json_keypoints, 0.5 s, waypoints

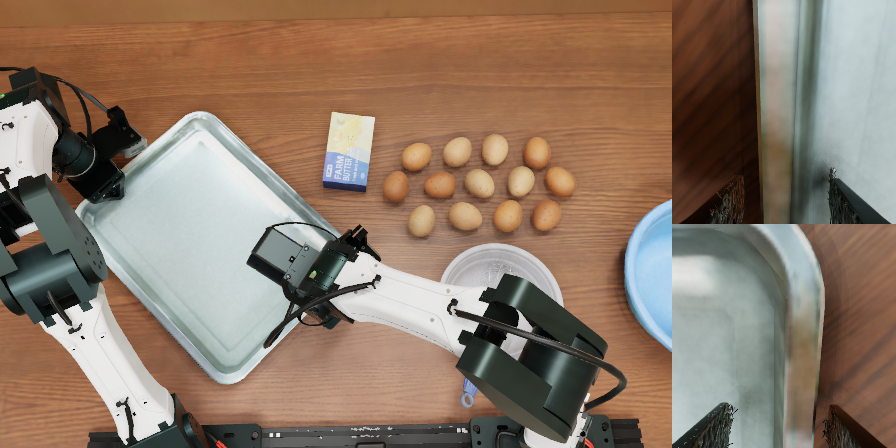R 229 65 30, 21 9 -97, -70 -68 -21, 41. L 417 410 22, 1 -9 -100, -72 -69 6, 41. Camera 27 33 898, 34 0 -94, -3 -100 -1
{"right": {"points": [203.3, 54.8, 147.1, 250.3, 86.1, 36.9, 207.3, 44.5, 23.7]}, "left": {"points": [415.2, 421.3, 141.6, 394.5, 389.0, 23.8, 438.7, 431.6, 20.4]}}

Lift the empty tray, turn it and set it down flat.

{"right": {"points": [203.3, 49.8, 141.4, 242.0, 73.2, 28.1, 211.4, 43.6, 19.9]}, "left": {"points": [417.6, 417.3, 141.9, 404.0, 391.2, 23.5, 435.3, 421.5, 21.3]}}
